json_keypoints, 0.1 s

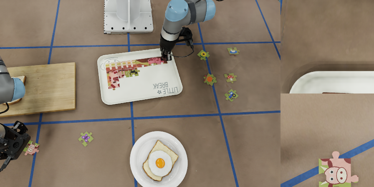R 685 -457 24, 0 -1 -100, 89 -45 0, 54. L 303 163 17, 0 0 -100, 99 11 0, 0. Camera 852 -40 828, -41 8 -91, 8 100 5
{"right": {"points": [685.3, -456.6, 144.2, 651.8, -440.6, 24.1, 718.2, -474.2, 24.2]}, "left": {"points": [302.8, 163.2, 137.2, 312.7, 164.1, 17.2, 292.8, 161.9, 17.2]}}

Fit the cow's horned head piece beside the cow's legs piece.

{"right": {"points": [687.9, -447.1, 136.2, 654.2, -430.9, 16.2, 720.8, -464.4, 16.2]}, "left": {"points": [303.1, 165.0, 136.3, 312.9, 166.5, 16.3, 293.0, 164.3, 16.3]}}
